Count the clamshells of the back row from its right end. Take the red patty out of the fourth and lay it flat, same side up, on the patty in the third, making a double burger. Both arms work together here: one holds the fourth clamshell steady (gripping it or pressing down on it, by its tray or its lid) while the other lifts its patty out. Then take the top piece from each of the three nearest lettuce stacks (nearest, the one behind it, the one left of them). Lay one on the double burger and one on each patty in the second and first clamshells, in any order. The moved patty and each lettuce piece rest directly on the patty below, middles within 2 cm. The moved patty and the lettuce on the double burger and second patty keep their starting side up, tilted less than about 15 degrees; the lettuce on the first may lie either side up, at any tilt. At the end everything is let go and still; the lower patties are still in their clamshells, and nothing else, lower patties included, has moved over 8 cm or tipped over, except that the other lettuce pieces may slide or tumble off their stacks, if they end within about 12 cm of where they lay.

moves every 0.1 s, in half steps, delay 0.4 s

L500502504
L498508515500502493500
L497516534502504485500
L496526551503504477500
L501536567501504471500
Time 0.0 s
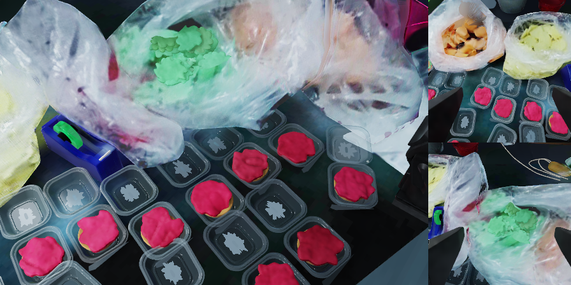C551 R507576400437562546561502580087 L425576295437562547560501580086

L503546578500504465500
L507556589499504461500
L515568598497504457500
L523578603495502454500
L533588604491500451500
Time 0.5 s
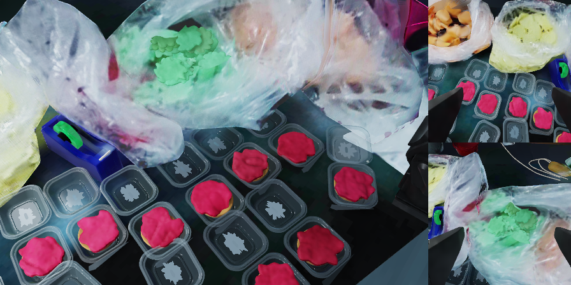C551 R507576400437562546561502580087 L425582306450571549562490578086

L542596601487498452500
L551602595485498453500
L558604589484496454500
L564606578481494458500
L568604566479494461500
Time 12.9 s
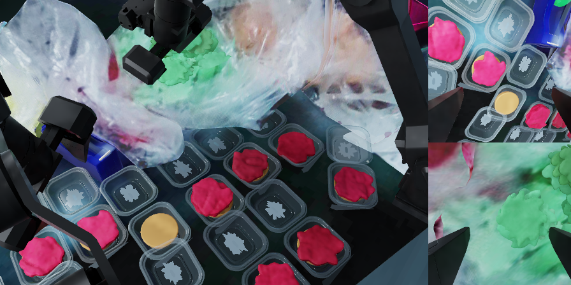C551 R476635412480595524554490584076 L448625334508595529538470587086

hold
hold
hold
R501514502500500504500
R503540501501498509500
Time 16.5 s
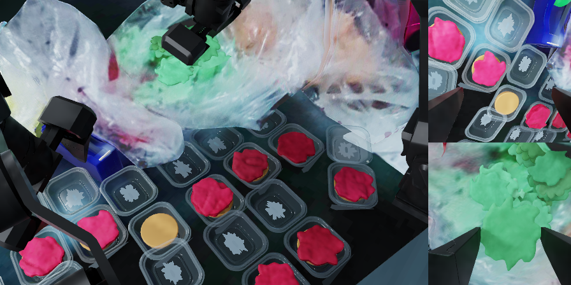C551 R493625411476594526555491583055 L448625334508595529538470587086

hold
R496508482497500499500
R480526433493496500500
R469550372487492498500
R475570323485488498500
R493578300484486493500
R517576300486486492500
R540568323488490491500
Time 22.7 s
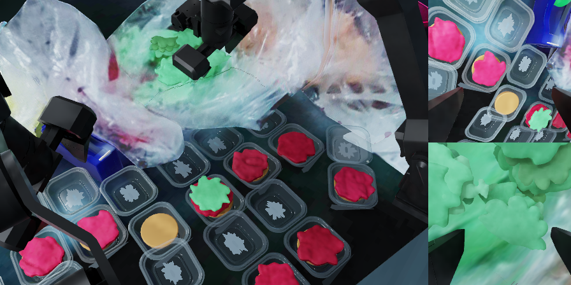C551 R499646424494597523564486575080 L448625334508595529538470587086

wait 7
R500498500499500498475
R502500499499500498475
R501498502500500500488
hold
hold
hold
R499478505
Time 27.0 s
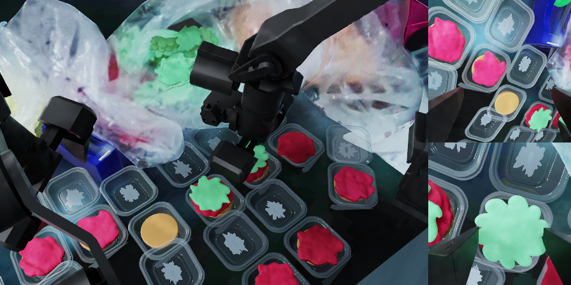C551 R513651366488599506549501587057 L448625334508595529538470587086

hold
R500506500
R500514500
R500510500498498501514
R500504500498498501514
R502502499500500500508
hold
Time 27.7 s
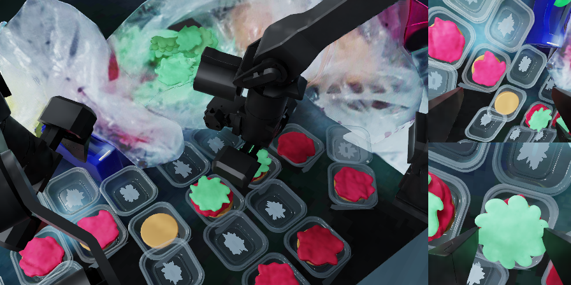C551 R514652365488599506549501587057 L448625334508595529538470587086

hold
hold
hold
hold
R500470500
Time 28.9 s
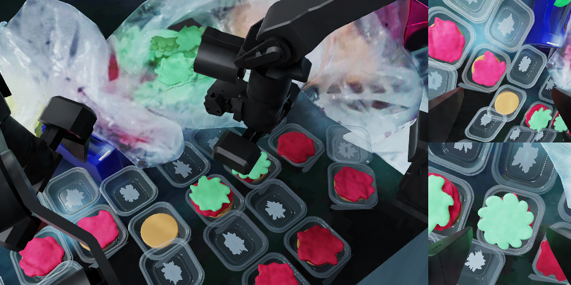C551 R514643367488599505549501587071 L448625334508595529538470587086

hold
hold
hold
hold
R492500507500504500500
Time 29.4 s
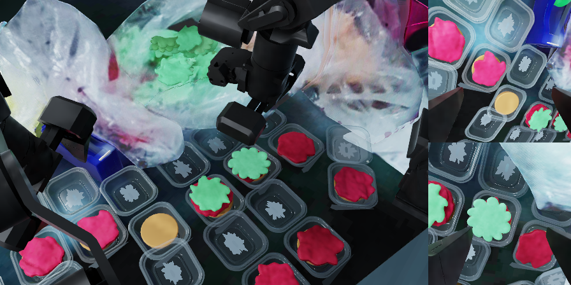C551 R516635372488599505549501587071 L448625334508595529538470587086

R475496529504510502500
R451490562509520506500
R430486596513530511500
R420488623517538513500
R418492643519544516500
R424498656519546516500
R435504663519546516500
R449508659521546515500
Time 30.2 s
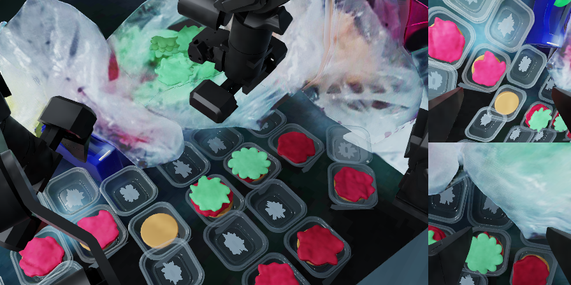C551 R505634385484598514562499578071 L448625334508595529538470587086

R466512647518542515500
R476514627516536514500
R488514596513528511500
R496508559509516506500
R497502523504506502500
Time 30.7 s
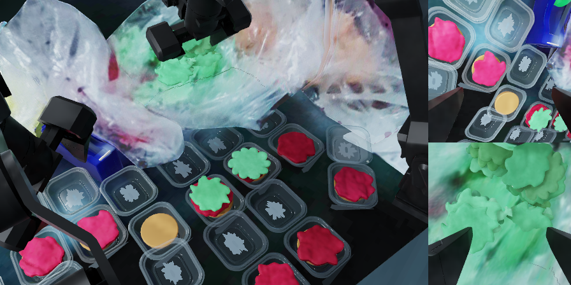C551 R489636423482591537588498548071 L448625334508595529538470587086

R497498507
R498498501
hold
hold
hold
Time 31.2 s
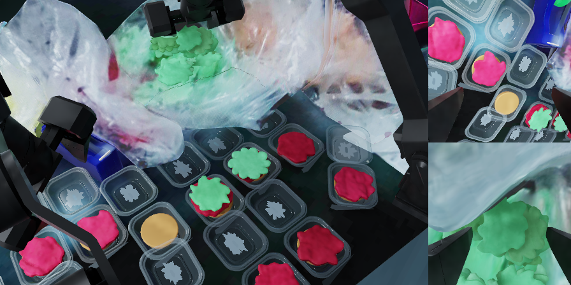C551 R487639440483587547595501533071 L448625334508595529538470588086

hold
R498510504
R489528509499500498500
R490532511
R494518506
R498504501
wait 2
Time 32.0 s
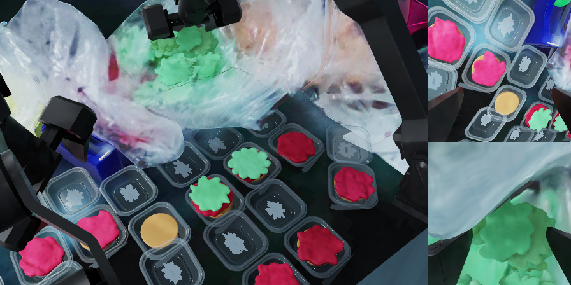C551 R486642441483587546595501533071 L448625334508595529538470588086

hold
R498498501500500500474
R500500500499500498474
R500500500500500500488
hold
hold
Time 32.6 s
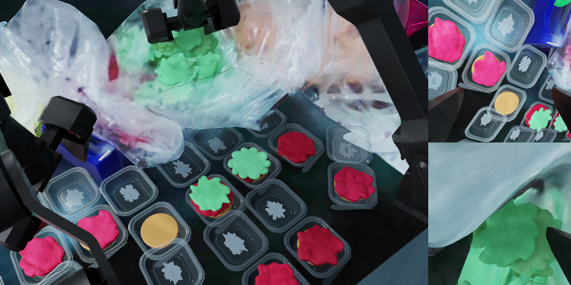C551 R485643441484587546595500533064 L448625334508595529538470588086

hold
R502484496
R506466491
R513456476
R519458463
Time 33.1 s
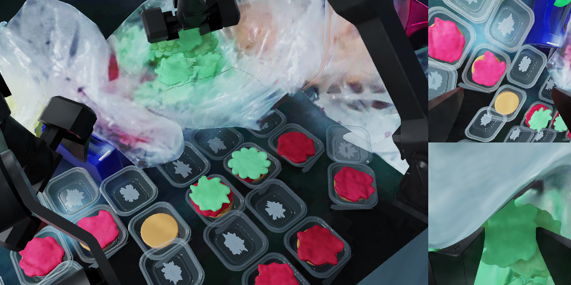C551 R485643441484587546595500533047 L448625334508595529538470588086

R522462456
R525462457
R524462455
R523464453
R523464453
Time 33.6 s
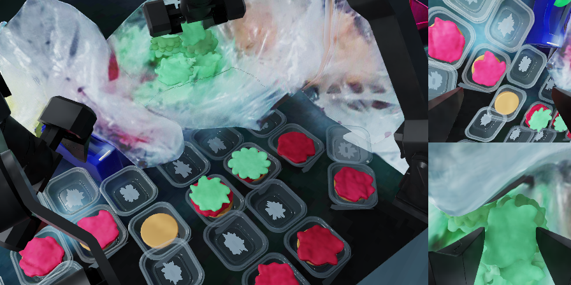C551 R488635436484587546594500533047 L448625334508595529538470588086

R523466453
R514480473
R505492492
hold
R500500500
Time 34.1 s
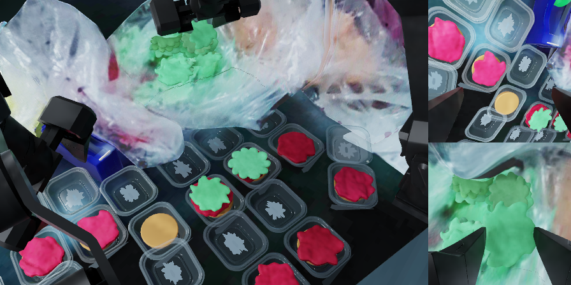C551 R494626424484587546594500533044 L448625334508595529538470588086

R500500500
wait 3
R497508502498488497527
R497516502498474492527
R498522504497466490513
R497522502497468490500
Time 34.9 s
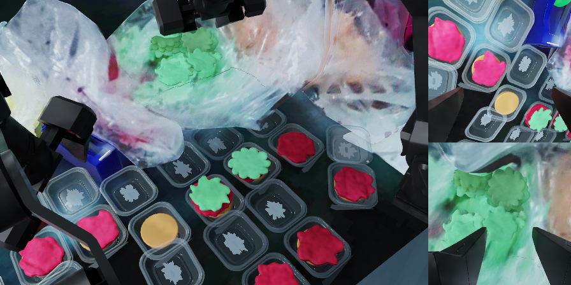C551 R495624422484587546594500533043 L448625334508595529538470588086

R497514502499480494500
R498512501499484494500
R498514501497480495500
R497514502497478495500
R497512502497480495500
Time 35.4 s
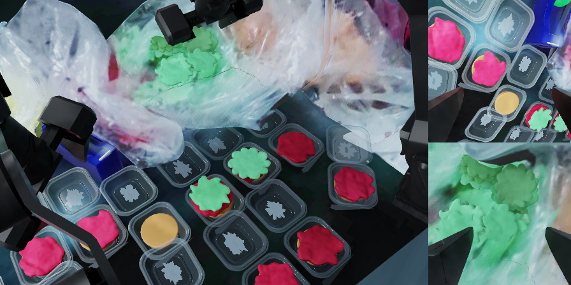C551 R494628423480589540585496552069 L448625334508595529538470588086

R497510502500482496500
R498512501500484496500
R498512501498486497500
R498510501497486495500
R498508501500486496500
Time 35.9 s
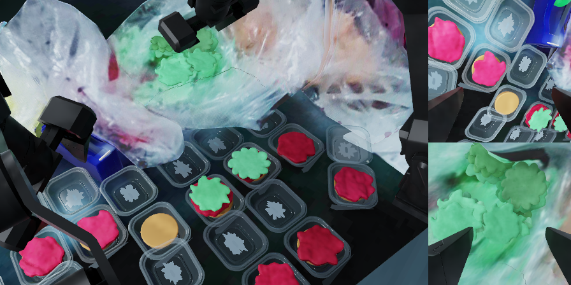C551 R494630424478591535576493565069 L448625334508595529538470588086

R498508501500486496500
R497510499498486497500
R498508501498488497500
R498510501498488497500
R498508501498486497500
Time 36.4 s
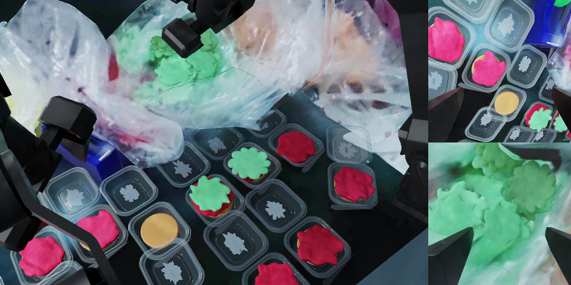C551 R493633424477592531567491574069 L448625334508595529538470588086

R498508501498486497500
R498508501498486497500
R498508501500488496500
R500506500499494498500
hold
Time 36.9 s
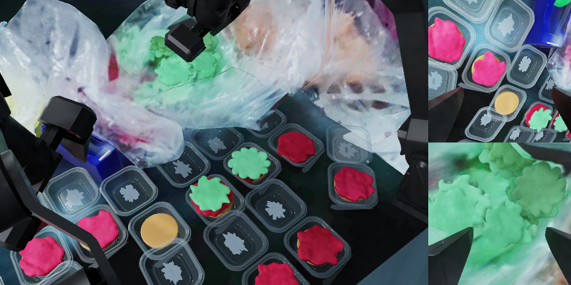C551 R492635425476593527557491581069 L448625334508595529538470588086

hold
hold
hold
R502506499498500501500
R503514498495500503500
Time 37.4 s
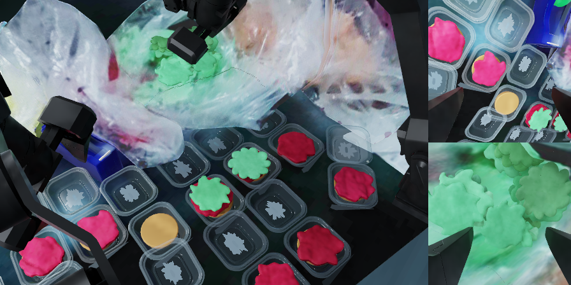C551 R492636425476594525552491585069 L448625334508595529538470588086

R503518498494500506500
R502516496494498506500
R502514496496498505500
R503510498497500502500
R503512498497500502500
R502510499497500502500
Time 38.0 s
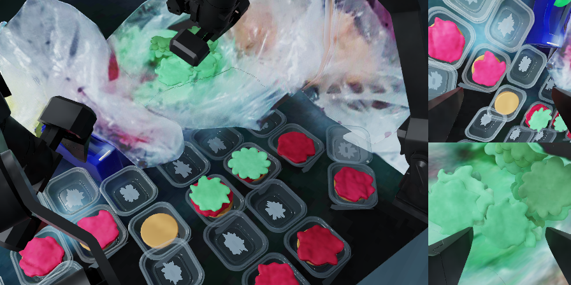C551 R493639425474594522552495585069 L448625334508595529538470588086

R502510499497500502500
R500508500
R500510500
R498510501
R499510503
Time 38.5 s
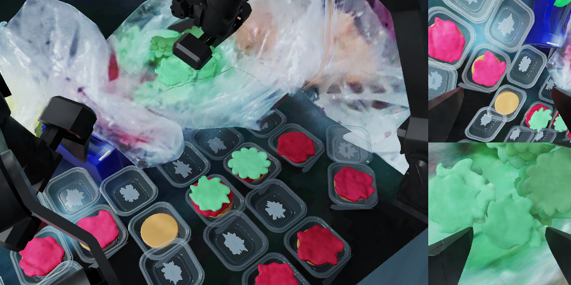C551 R493642424471594519552499585069 L448625334508595529538470588086

R498510501
R498510501
R500512500
R498510501
R500508500
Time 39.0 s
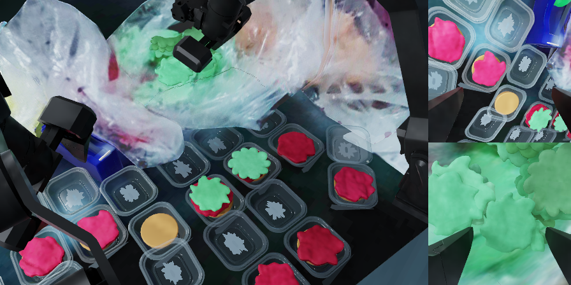C551 R493644424471594519552499585069 L448625334508595529538470588086

R500506500
R502504499
R502504499
R502504499
R502504499
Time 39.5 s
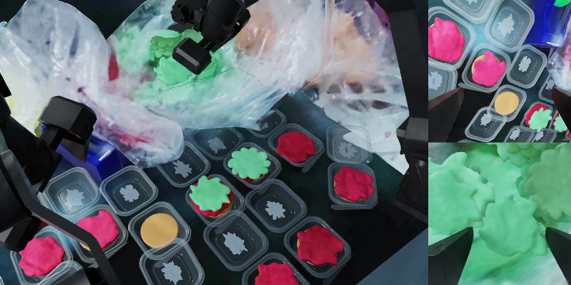C551 R493645425470594519552499585069 L448625334508595529538470588086

R502504499
hold
hold
hold
hold
hold
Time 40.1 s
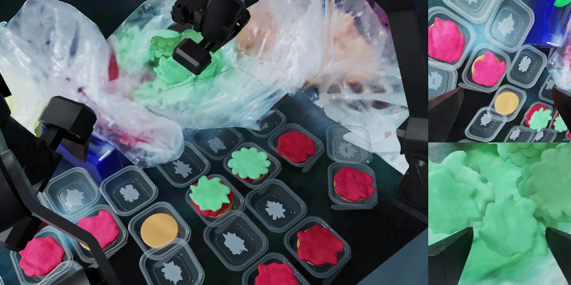C551 R493645425470594519552500585069 L448625334508595529538470588086

R500500500500500500475
R500500500500500500475
R500500500500500500488
hold
hold
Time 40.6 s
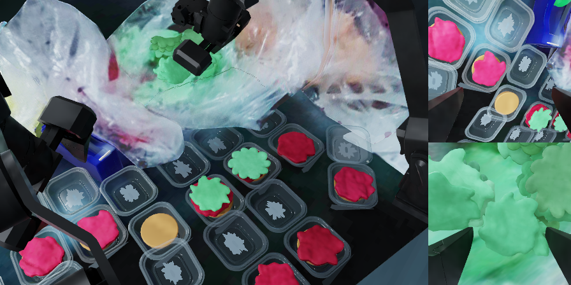C551 R493646424471594518552500585063 L448625334508595529538470588086

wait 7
R498480501
R496460505
R499438494
R504430479
R516432453
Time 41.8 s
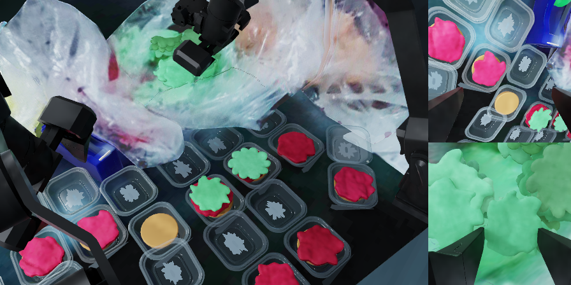C551 R493645424471594518552500585047 L448625334508595529538470588086

R528434434
R521462454
R508488486
hold
hold
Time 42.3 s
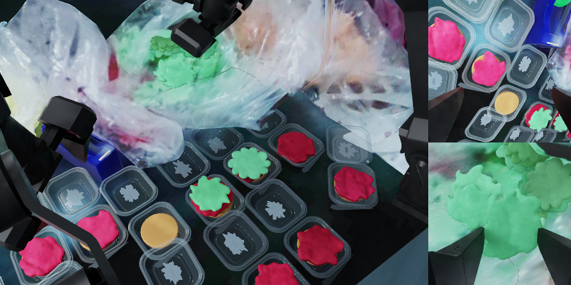C551 R494630419471594518552499586047 L448625334508595529538470588086

hold
R504502495
R512508486497502499500
R523516469495504499500
R536526452492506495500
R547534439493508492500
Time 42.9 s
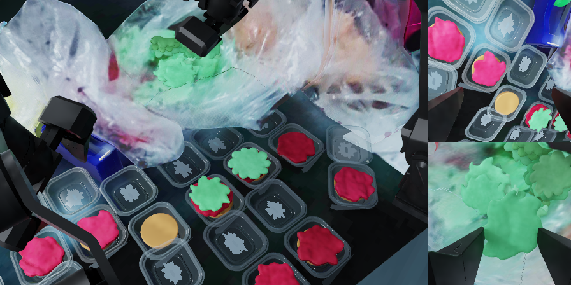C551 R496627415471594518552500585047 L448625334508595529538470588086

R559540431493510492500
R569546425490510492500
R575550419490510492500
R579550419492510491500
R580550423492510491500
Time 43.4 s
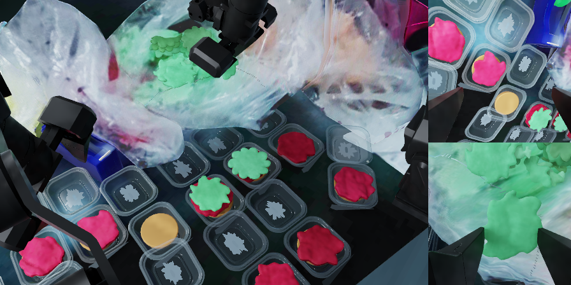C551 R505633404475596515556501583047 L448625334508595529538470588086

R577550427492510491500
R571544436493510492500
R559538448496508493500
R547528462497506495500
R528516476
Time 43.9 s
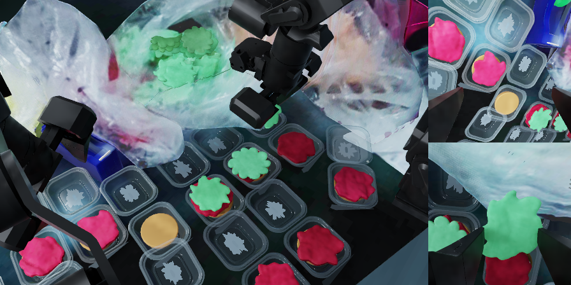C551 R524644384484598510563503577047 L448625334508595529538470588086

R511506491
hold
hold
hold
hold
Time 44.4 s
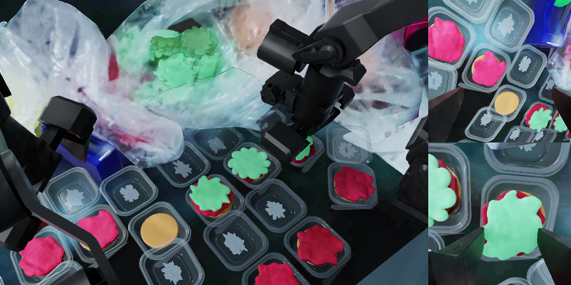C551 R536651374489599508567502574047 L448625334508595529538470588086

hold
hold
R500506500
R500514500
R500510500500500500522
R500504500500500500522
R502502499499500498512
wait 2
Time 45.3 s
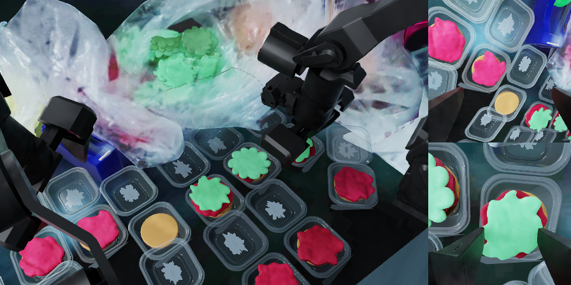C551 R536653374488599508567502574052 L448625334508595529538470588086

hold
hold
R500470500500500500519
R500440500500500500519
R497410495500500500507
R495396491
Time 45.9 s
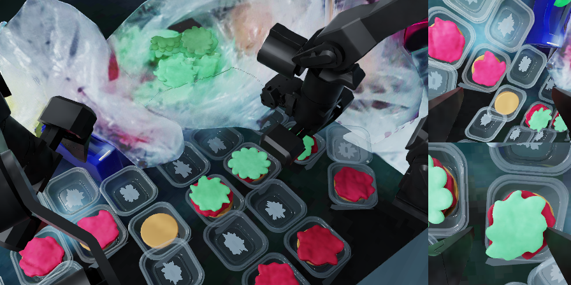C551 R536653374489599508567501574067 L448625334508595529538470588086

R490392487
R487398482
R490440487
R498480497
hold
